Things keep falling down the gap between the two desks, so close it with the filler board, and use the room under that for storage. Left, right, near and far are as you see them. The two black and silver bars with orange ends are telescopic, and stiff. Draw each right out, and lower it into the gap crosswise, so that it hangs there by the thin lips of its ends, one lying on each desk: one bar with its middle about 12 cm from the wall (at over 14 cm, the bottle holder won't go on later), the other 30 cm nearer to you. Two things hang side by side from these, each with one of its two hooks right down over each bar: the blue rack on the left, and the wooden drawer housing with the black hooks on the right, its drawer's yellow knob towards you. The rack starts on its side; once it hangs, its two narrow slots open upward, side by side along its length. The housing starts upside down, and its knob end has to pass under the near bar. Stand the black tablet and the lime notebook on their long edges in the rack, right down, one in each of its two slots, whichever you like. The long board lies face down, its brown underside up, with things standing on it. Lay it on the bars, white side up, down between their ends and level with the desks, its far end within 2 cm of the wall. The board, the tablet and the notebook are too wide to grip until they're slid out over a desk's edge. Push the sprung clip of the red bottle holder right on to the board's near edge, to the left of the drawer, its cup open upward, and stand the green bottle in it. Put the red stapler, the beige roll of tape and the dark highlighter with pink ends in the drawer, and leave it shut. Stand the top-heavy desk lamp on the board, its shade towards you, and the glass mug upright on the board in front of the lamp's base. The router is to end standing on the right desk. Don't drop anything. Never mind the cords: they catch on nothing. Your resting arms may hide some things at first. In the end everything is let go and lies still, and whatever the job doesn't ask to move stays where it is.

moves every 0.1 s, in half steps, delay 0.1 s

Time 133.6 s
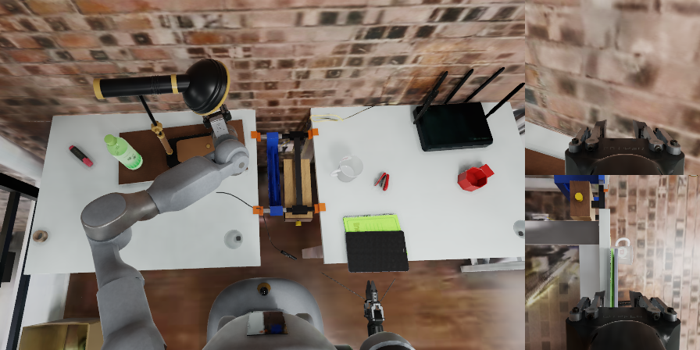C572 R590784252498496600502400496037e613701157 L455747401470544585593495536041e410687282

R500496544
R501496536e487508493
R500496528e481506488
R503496514
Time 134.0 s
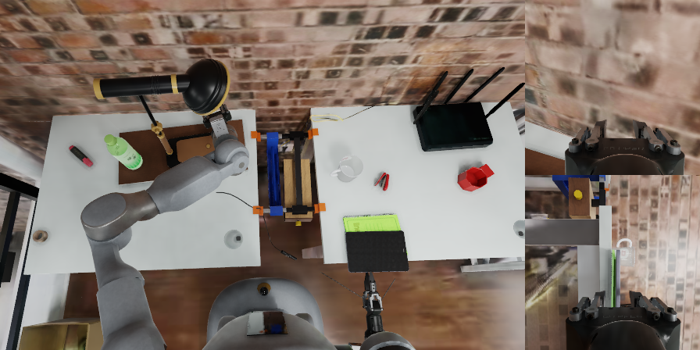C572 R590784260498496600502400497037e613702158 L455747401470544585593495536041e410687282

R501498512
R499502514
R499498518
R499498516e485506491
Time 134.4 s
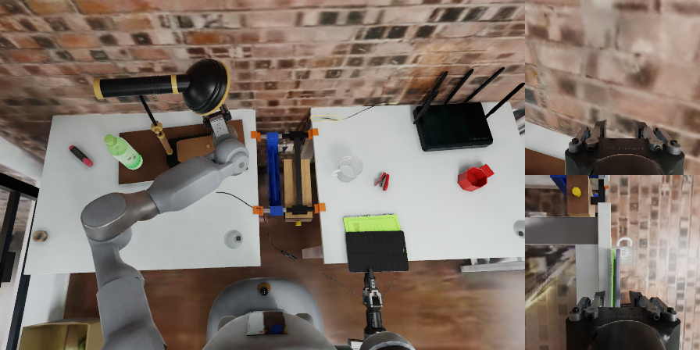C572 R590784263498497600502400497037e612703157 L455747401470544585593495536041e410687282

R501498516e483506489
R503500512
R501500508500500500463
R500498504500500500463
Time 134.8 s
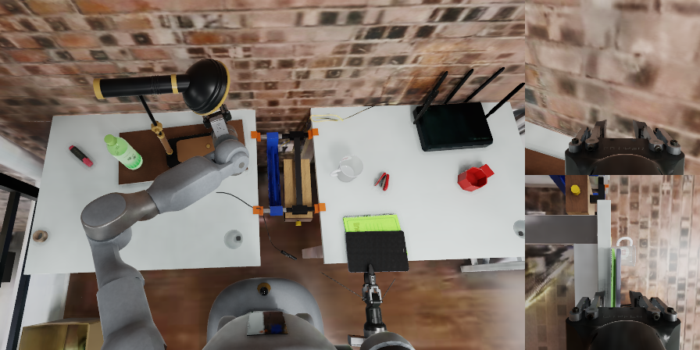C572 R590784265498496600502400496031e610704156 L455747401470544585593495536041e410687282

R500500502500500500475
R500500500500500500494
R500500500500500500495
R500500500500500500495
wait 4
R500488500
R500476500
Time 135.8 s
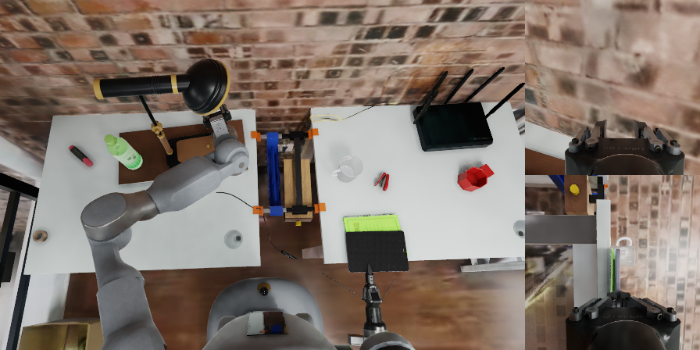C572 R590783266498496600502400496006e611703156 L455747401470544585593495536041e410687282

R500440500
R500412502
R498436504
R496474504
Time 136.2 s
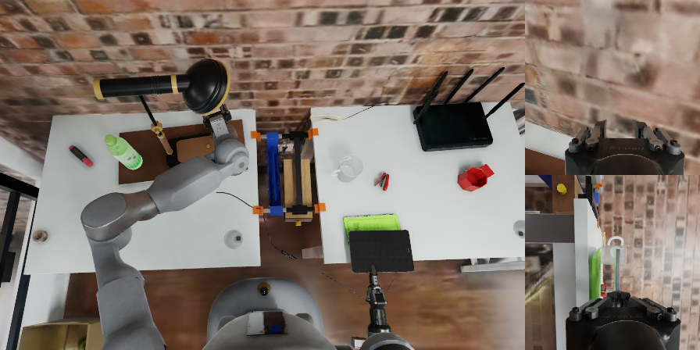C572 R590773265498497600502400497006e614695154 L455747401470544585593495536041e410687282

R500492502e494498495
R502494502
R500494502
R500496502
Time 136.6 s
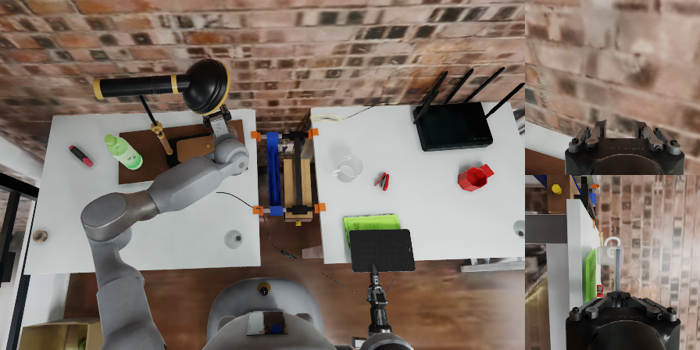C572 R590772265498497600502400497006e615693154 L455747401470544585593495536041e410687282

R500496502
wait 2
R485470537491492491495
R472442573482484481495
R463416591484478479495
R459418590482476481495
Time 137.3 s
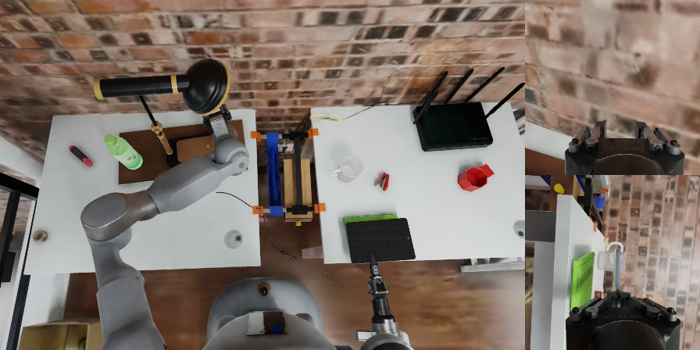C572 R587763277490508599491401507006e625683161 L455747401470544585593495536041e410687282

R455426588480476480495
R453428588480476480495e556420576
R452442574482478481495e534440551
R459454562487480483495
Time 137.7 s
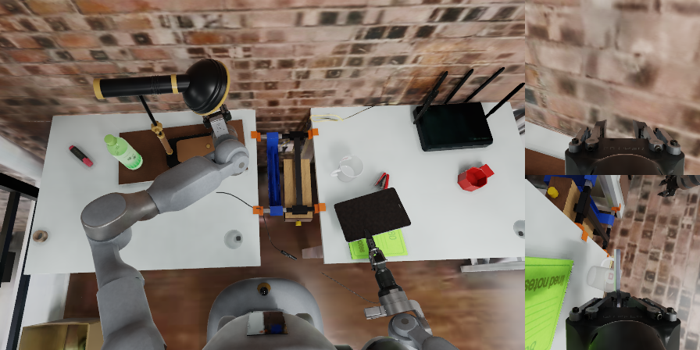C572 R580753292479523595476405518006e637669173 L455747401470544585593495536041e410687282

R468468549487484485495
R464474549487484483495e508494519
R458478554484480481495e510506527
R470476547491486487495
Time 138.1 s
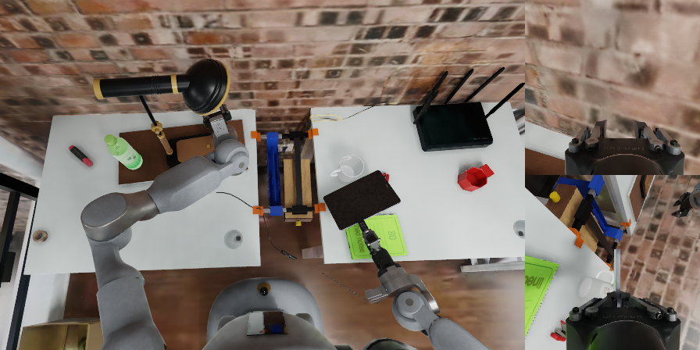C572 R571748303470540586460412527006e641664182 L455747401470544585593495536041e410687282

R466482547489486485495
R456498546480482480495
R463486539491484487495
R465488539491484487495
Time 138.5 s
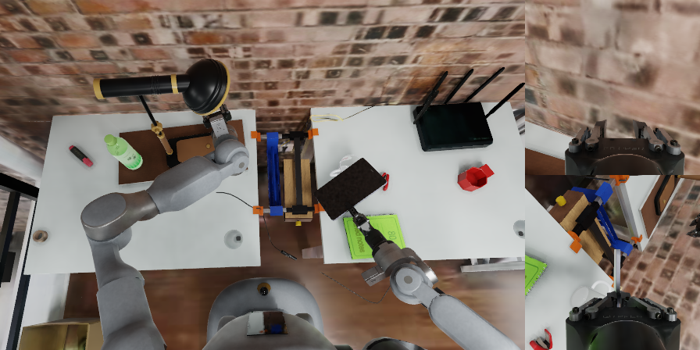C572 R565747311466551579449419530006e644664192 L455747401470544585593495536041e410687282

R461504543482482479495
R467490541491486485495
R469492541491486485495
R464504545482482479495
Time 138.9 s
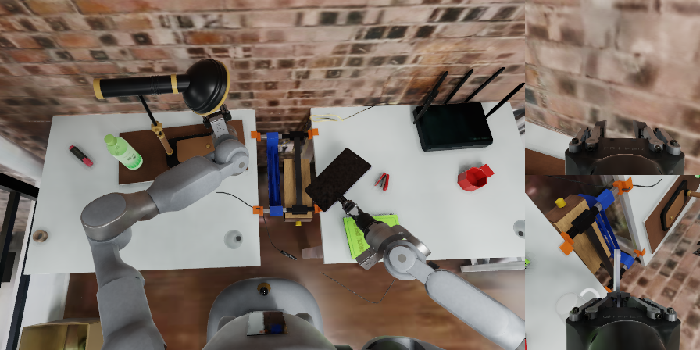C572 R558747317464562570438428531006e646662210 L455747401470544585593495536041e410687282

R471492542491486485495
R474492544491486485495
R466504547480484480495
R472492544491486485495
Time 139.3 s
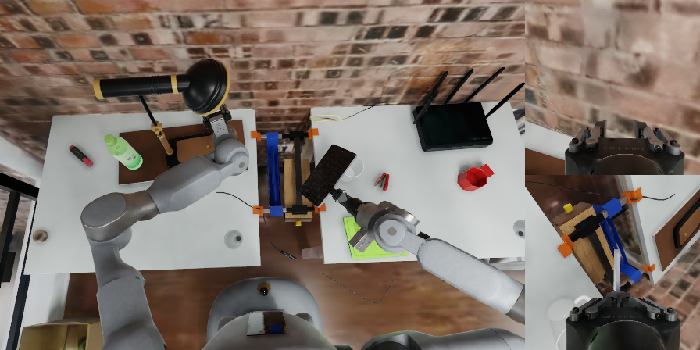C572 R550748323464574557426440532006e644657230 L455747401470544585593495536041e410687282

R474492546493486485495
R468504547482484479495
R472492546491488485495e455456586
R476492550491488485495e446456581
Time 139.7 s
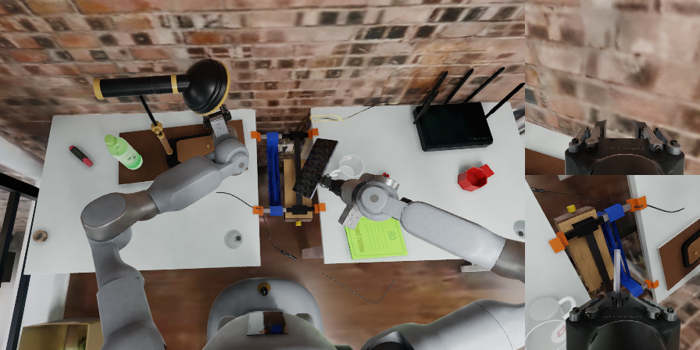C572 R543747331467583545417452527006e636649251 L455747401470544585593495536041e410687282

R470504549482482479495
R476496546491488485495
R476492550491490485495
R468502547482484477495
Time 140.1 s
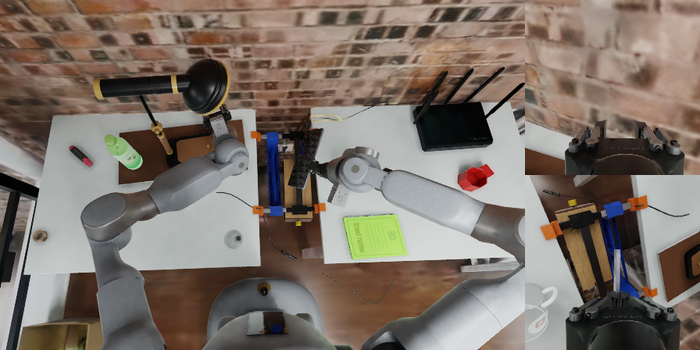C572 R537748337472590533409464522006e625642267 L455747401470544585593495536041e410687282

R470496545491488485495
R471502540491488485495
R467514533480484478495
R444520531480480476495
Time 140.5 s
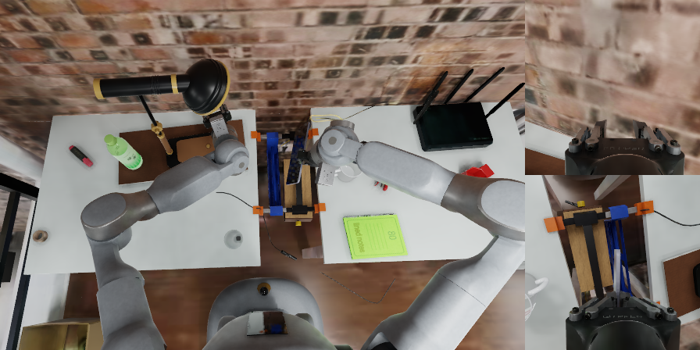C572 R530749343481596519404478514006e610638280 L455747401470544585593495536041e410687282

R450526522482482477495
R471522510489490485495
R482518501495494490495e451500520
R489520491493494491495e461502515
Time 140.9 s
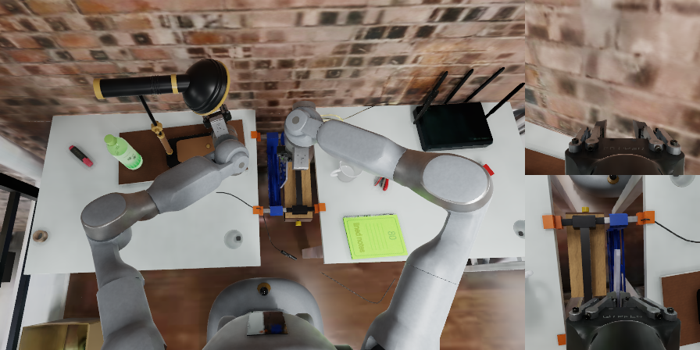C572 R520753345491599507400491504006e590639291 L455747401470544585593495536041e410687282

R487522485493494491495
R491518493495496492495
R496514494496498494495
R498512496498498494495
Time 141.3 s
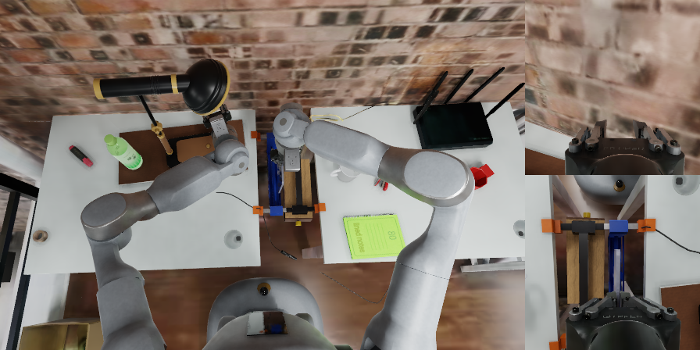C572 R517757342496600503400496500006e584640294 L455747401470544585593495536041e410687282

R500512496498498494495
R498512494498498494495
R498510496498498494495e495522506
R498510496e497524506
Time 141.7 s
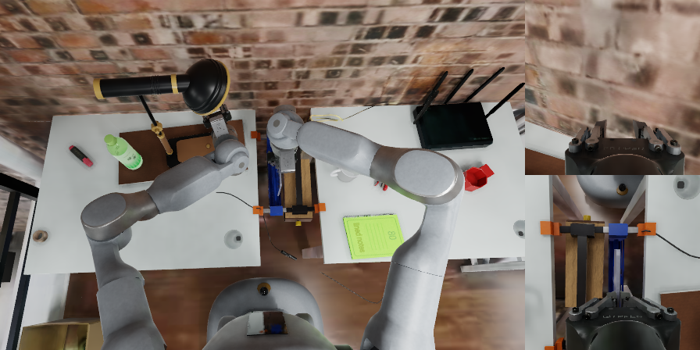C572 R515759340499600501400499498006e581641295 L455747401470544585593495536041e410687282

R498506500
R504500504
R506498503
R506498503
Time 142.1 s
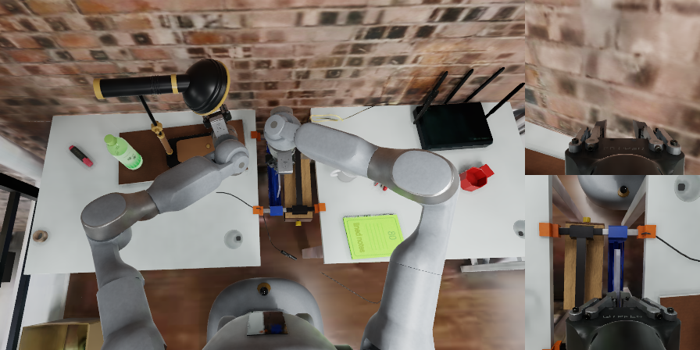C572 R515760339499600500400499498006e581644296 L455747401470544585593495536041e410687282

R506498505
R504498506
R504498504
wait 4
R502498504
R502496506502500500495
R502526506
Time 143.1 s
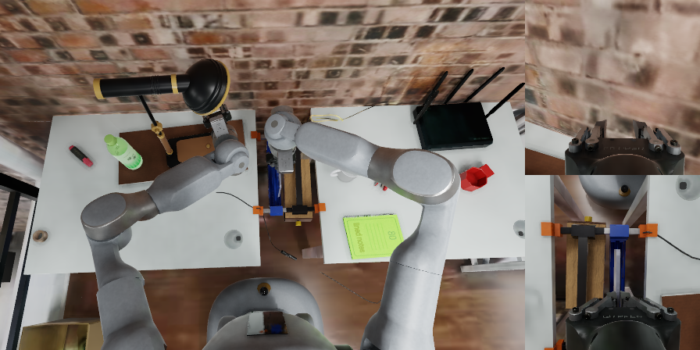C572 R515760340500600500400500498006e581644296 L455747401470544585593495536041e410687282

R500558502
R499564492
R500564494
R500568500e489550509
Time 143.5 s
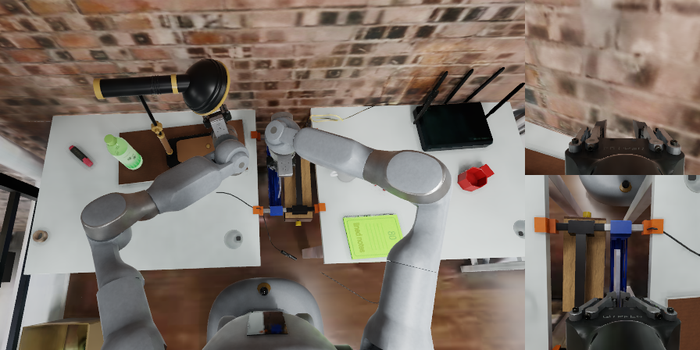C572 R515768341500600502400500498006e580649297 L455747401470544585593495536041e410687282

R502562496e491544507
R500564494
R498568500
R502562494
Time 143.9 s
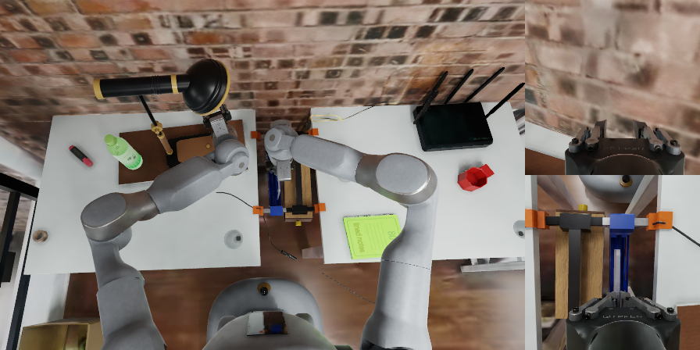C572 R515781342500600502400500498006e578657298 L455747401470544585593495536041e410687282

R502556494498500502495
R504552500500500504495
R508548495
R506540496498500504495e488508501
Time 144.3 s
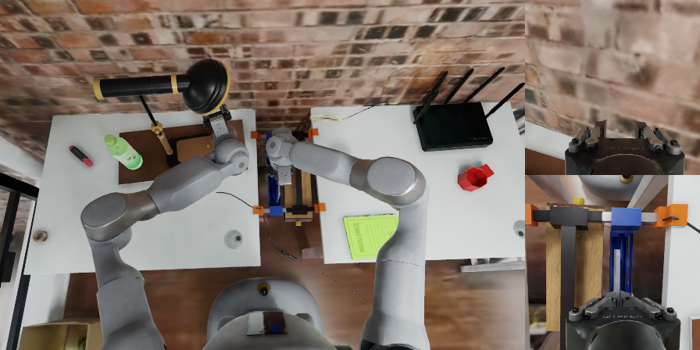C572 R516791341498600502400498498006e576664298 L455747401470544585593495536041e410687282

R504534500e488502503
R508526499
R504522498500500502495
R500522496
